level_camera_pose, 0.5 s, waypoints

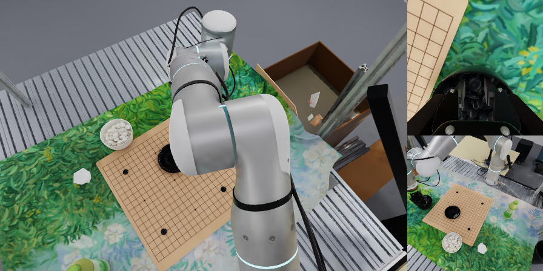R 22 948 597, -3 100 -7, 45 7 89, 29. Camera 996, 0 89 45, 100 0 0
R505737399497600493545507589029

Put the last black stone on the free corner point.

R505737399497600493545507589000
